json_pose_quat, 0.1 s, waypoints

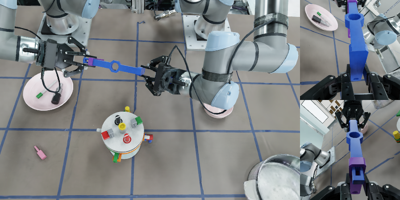R 385 -150 212, -19 87 -45, 76 -16 -63, 26. L 411 29 197, -57 -70 -44, -74 19 65, 27. Camera 876 14 801, -50 5 -86, 1 100 5
{"right": {"position": [0.385, -0.150, 0.212], "rotation": [0.503, -0.747, -0.408, -0.148], "gripper": 0.026}, "left": {"position": [0.411, 0.029, 0.197], "rotation": [0.528, 0.636, -0.562, 0.020], "gripper": 0.027}}

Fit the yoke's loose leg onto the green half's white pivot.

{"right": {"position": [0.382, -0.166, 0.212], "rotation": [0.498, -0.752, -0.405, -0.149], "gripper": 0.000}, "left": {"rotation": [0.529, 0.634, -0.563, 0.023], "gripper": 0.000}}
